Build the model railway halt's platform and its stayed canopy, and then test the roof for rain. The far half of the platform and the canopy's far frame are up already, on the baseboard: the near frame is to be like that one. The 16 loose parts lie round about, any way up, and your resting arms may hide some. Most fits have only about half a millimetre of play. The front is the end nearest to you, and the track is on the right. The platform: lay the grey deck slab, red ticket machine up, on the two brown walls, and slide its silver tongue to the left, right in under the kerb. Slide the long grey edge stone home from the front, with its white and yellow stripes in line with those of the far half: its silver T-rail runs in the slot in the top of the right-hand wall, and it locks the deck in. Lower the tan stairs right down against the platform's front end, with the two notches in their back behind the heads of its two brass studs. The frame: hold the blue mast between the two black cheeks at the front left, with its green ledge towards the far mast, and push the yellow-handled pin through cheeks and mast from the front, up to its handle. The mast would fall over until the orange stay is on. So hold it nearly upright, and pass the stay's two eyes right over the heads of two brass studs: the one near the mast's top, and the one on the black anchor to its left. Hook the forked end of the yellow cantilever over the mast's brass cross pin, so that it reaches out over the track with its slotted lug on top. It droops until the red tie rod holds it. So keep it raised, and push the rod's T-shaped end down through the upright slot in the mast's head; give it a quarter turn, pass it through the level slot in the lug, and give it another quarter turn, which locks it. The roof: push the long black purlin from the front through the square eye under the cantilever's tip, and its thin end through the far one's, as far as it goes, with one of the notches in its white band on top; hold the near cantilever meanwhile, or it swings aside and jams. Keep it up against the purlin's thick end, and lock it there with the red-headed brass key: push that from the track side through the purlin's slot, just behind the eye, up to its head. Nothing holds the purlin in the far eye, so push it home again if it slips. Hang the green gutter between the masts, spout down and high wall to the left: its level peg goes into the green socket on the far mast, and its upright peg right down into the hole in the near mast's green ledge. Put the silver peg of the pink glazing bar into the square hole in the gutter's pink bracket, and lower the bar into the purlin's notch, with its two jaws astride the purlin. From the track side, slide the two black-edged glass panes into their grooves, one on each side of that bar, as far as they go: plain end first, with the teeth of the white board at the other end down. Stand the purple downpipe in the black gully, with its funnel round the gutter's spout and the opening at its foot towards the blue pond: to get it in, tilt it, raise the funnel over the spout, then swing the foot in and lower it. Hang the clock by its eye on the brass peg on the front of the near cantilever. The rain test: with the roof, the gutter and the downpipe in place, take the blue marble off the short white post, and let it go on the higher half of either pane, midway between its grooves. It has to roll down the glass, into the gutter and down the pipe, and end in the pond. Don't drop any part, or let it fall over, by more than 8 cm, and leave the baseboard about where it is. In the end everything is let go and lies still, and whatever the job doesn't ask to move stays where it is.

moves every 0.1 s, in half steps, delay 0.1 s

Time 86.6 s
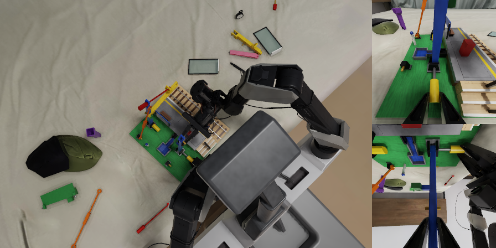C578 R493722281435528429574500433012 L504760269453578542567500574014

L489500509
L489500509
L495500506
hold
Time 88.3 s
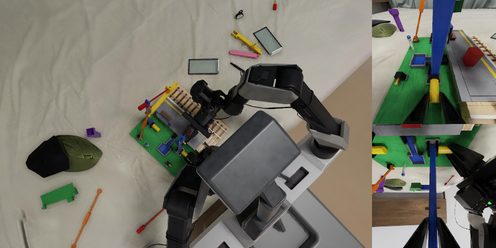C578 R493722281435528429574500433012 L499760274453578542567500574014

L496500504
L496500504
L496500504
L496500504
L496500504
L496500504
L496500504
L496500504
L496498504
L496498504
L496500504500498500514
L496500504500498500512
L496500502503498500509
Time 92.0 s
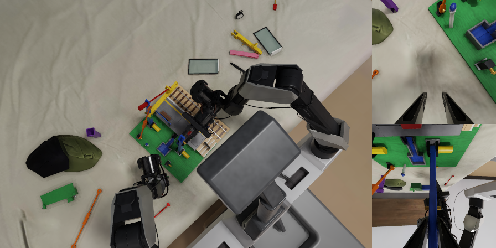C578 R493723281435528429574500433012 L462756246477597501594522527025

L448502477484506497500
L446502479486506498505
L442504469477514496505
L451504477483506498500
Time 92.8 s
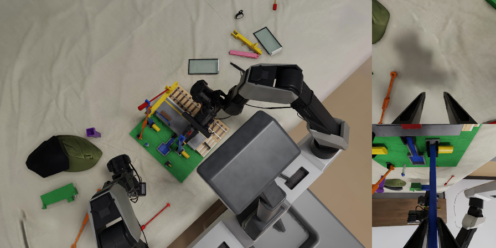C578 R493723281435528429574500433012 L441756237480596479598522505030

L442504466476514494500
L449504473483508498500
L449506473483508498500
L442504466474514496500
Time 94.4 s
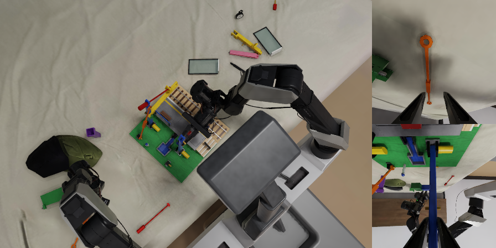C578 R493723281435528429574500433012 L410756220476580445594504466030

L482502490493502499500
L484504488494502500500
L484504488494504500500
L484502488494504500500
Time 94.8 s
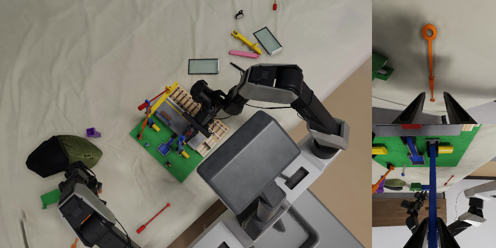C578 R493723281435528429574500433012 L407756218476578442593502463030

L485502492
L491502495
L496502496
L497500497
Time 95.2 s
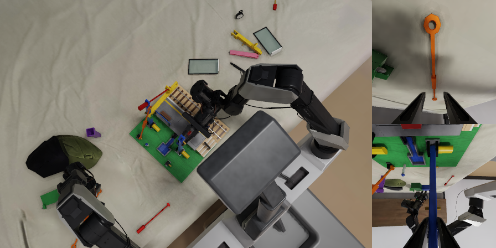C578 R493723281435528429574500433012 L405756217475577441593502462030

L497500497
L497500497
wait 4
L495514488499500499500
L492524479
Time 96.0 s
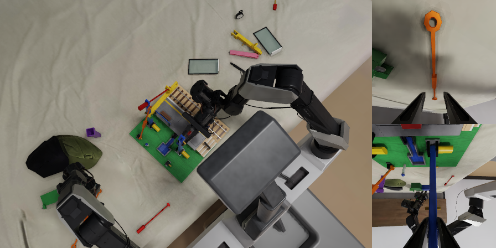C578 R493723281435528429574500433012 L404757217474577442592502462030

L492528474
L496524478
L498518482
L499514486
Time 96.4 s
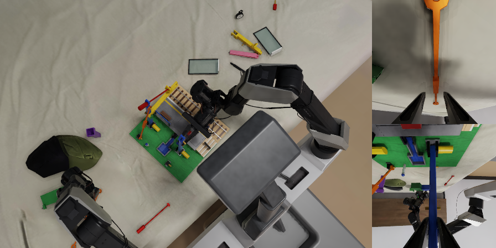C578 R493723281435528429574500433012 L403761213474577441593502462030

L499510489
L500510492
L498512490
L499514489
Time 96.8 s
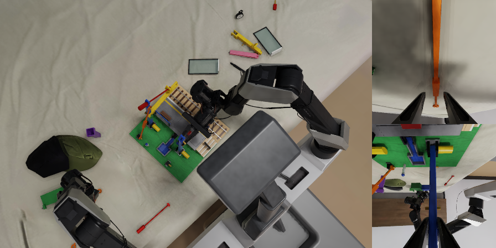C578 R493723281435528429574500433012 L402763211474577441593502462030

L501512490
L503506494500498497471
L501502499500500497471
L501502499500500497485
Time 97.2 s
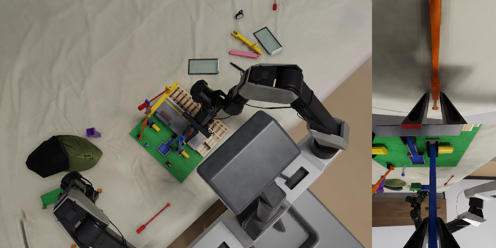C578 R493723281435528429574500433012 L402765210475576440593501462009

L501502501500500500492
L501502501500500500492
L503502500501500499492
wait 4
L506466505503498500492
L513434509504498501492
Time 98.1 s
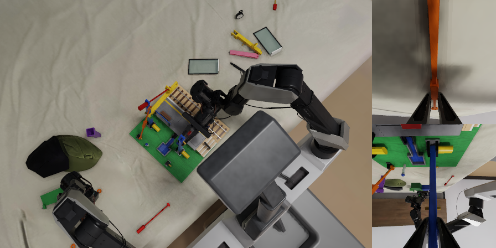C578 R493723281435528429574500433012 L403764210477577441593499463009

L528430523513494509492
L543444539526490516492
L541466535520496510492
L544468532520496510492
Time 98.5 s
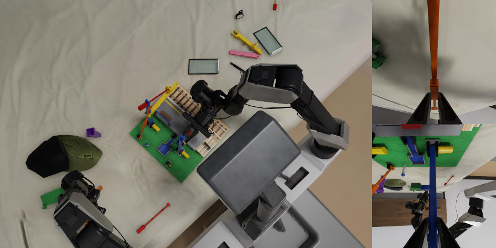C578 R493723281435528429574500433012 L410755214476582448595508469009

L551468536525490514492
L545472527519494509492
L543470533520496510492
L550470537525490514492
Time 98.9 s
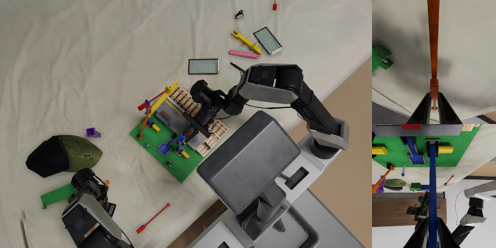C578 R493723281435528429574500433012 L418751219473587459596520478009

L545474530519496509492
L544474532520496510492
L553474537526490513492
L545478530519496509492
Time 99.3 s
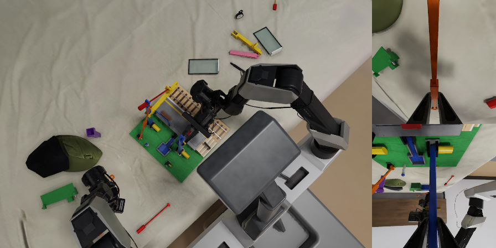C578 R493723281435528429574500433012 L428747225469590471595529489010

L544478532520496510492
L553478534526490516492
L545480527518496510492
L545478530520496510492
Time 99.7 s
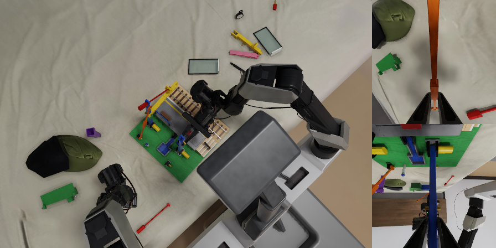C578 R493723281435528429574500433012 L438745230465592482593536498010

L551478536526490513492
L545484527519498509492
L545484530520498510492
L553482534525490514492
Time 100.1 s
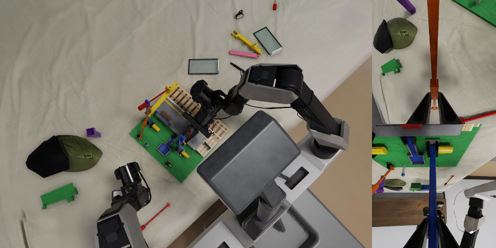C578 R493723281435528429574500433012 L446742236458591493590542512010

L547486529519496509492
L548488530519498509492
L556486534523490513492
L548490527517498508492
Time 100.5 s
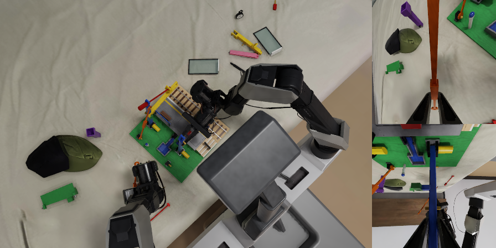C578 R493723281435528429574500433012 L455739242451587503585546526010

L550492529519498509492
L555490531525490514492
L550494526517498508492
L551496527517498508492
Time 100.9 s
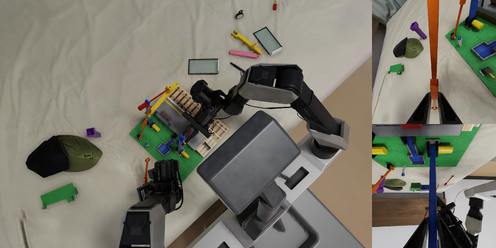C578 R493723281435528429574500433012 L465738247446583513581547535010

L556492534525490511492
L551496530517498508492
L554498530518498510492
L557496532525490514492
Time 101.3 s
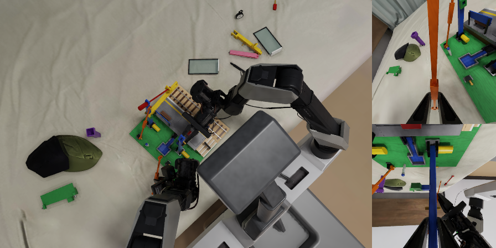C578 R493723281435528429574500433012 L472737252439576520574546549010

L551500527516498509492
L551502527516498509492
L553496531523490513492
L551500527516496509492
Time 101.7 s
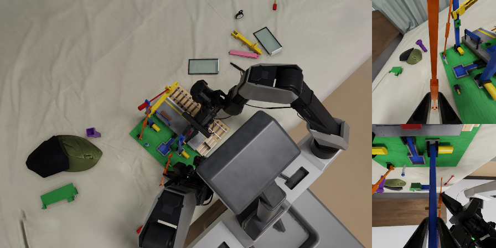C578 R493723281435528429574500433012 L482736258432568528567541562010

L544506523512500508492
L535504526513496509492
L534502528515496508492
L529504521510498507492
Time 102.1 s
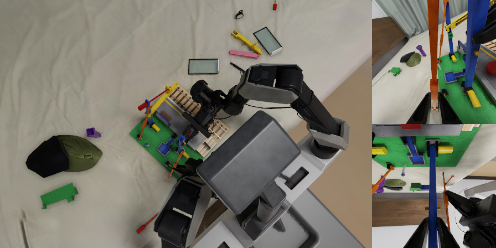C578 R493723281435528429574500433012 L488737262429563531563539567010

L519502512506500505492
L508502512
L501504514
L498502517
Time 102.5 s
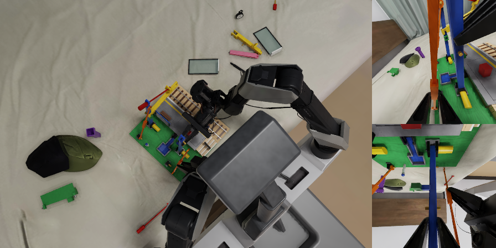C578 R493723281435528429574500433012 L492738265428561533563538568010

L495504517
L494504516
L494504516
L495502512
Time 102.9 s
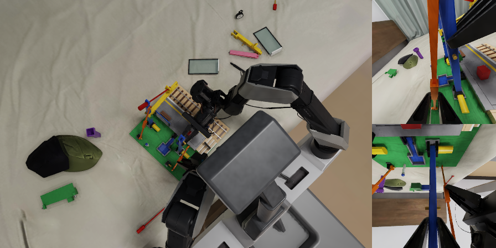C578 R493723281435528429574500433012 L491739268427560533563538568010

L496500507
L497498503
L497498503
L496498502
L497496500
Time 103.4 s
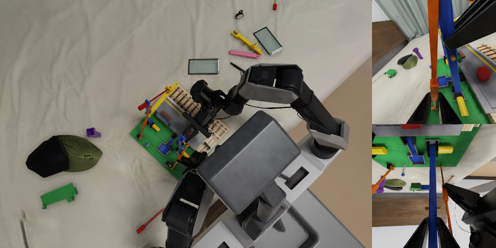C578 R493723281435528429574500433012 L491739269427560533562538568010

hold
hold
hold
hold
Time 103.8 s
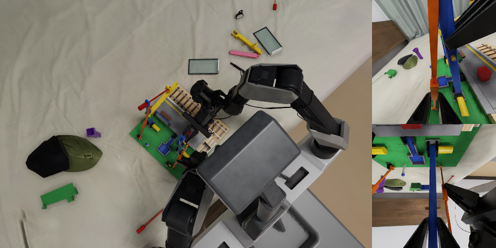C578 R493723281435528429574500433012 L491739269427560533562538568010

L496498504500498500492
L492498506
L490500505
L490500502
L492498503
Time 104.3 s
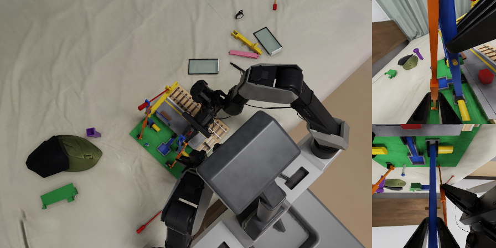C578 R493723281435528429574500433012 L490739270427560533562538569010

L489498503
L492498506
L495498506
L496500504
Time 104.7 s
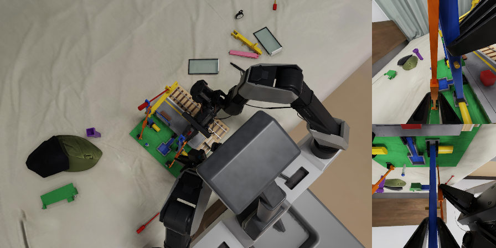C578 R493723281435528429574500433012 L489739271427560533562539568010

L497502506
L497504503
L494504500
L494502497
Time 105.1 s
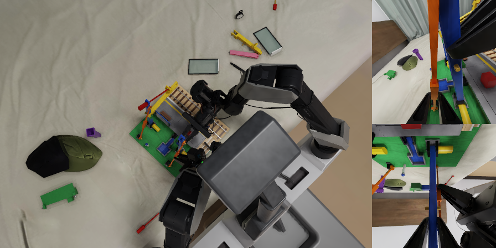C578 R493723281435528429574500433012 L488739272427560533562538569010

L494498497
L495498503
L495498509
L496500504
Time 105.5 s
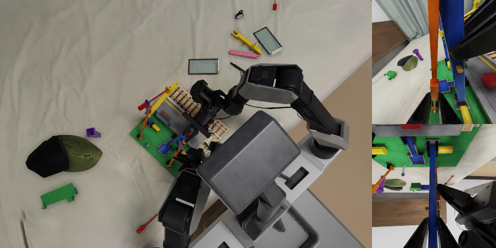C578 R493723281435528429574500433012 L487739272427560532562539569010

hold
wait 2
R501502501499500501490 L502500504497500503492
R504502504495500503490 L506500505496500504492
R505500507495500503490 L506498505
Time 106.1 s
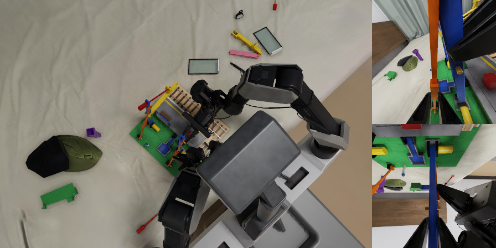C578 R493723282435526429574500433012 L488739272426560531561541568010

R506500505496500504490 L504498504
R503500503 L503498503
hold
hold
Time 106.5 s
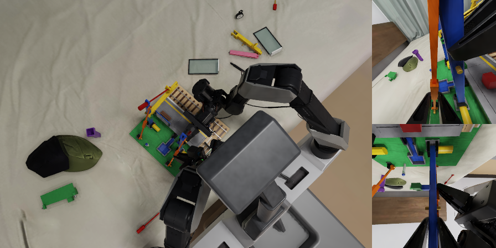C578 R493723282435524428574500433012 L488739273426559531561541567010

hold
R500500500499500501516 L501498501501500501514
R500500500499500501516 L501498501501500501512
R499500501500500500512 L501500501500500500509
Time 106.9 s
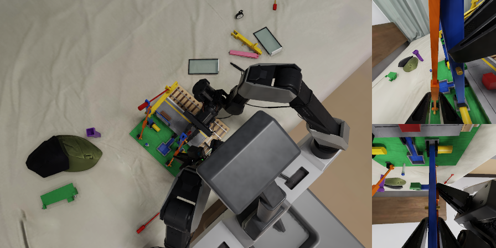C578 R494722282435523428574500433025 L488739273425558531561541568020

hold
hold
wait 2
R519492520 L523484489
R539486540 L546466479
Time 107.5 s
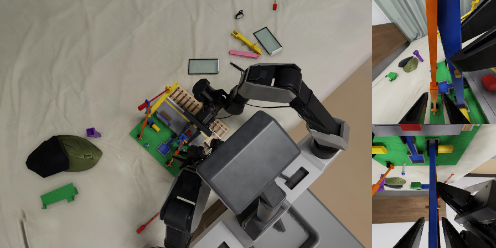C578 R495723283435523427575500433026 L488738272425559530559541569021

R529486537 L543470491
R520488534510498504500 L532480486501500493500
R526496531519492503500 L520484469504490487500
R519502536526492501500 L502494462503486479500
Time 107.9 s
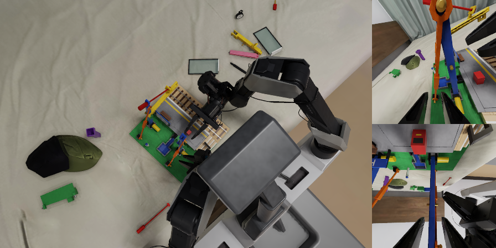C578 R501723290437528427577504436026 L495734267426561528559537572021

R512506532531492501500 L482506463503482473500
R511510526533490500500 L467510459505478470500
R517512526533488500500 L463510461507476471500
R520512532533488500500 L464508459507474471500
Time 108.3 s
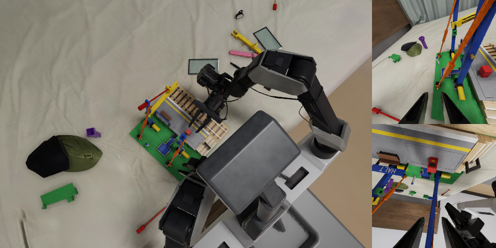C578 R504726295443544431581520445026 L492736259437575522556523580021

R523512534531488501500 L464508459507474471500
R526512540533490503500 L464508459507476471500
R530514541534490501500 L464508459507476471500
R535512542533488500500 L464508459505476470500
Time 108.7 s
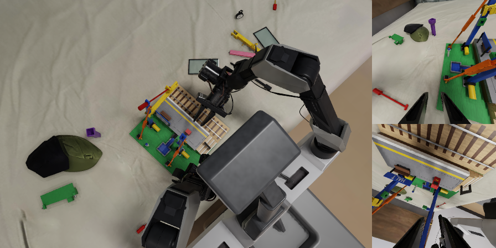C578 R509730302448559439585533460026 L487739251452586516546509588021

R536512543533488500500 L461508460505476470500
R539512549533490500500 L461508460507476471500
R541512550533490500500 L462510458507474471500
R545514551533490500500 L462510458506474473506
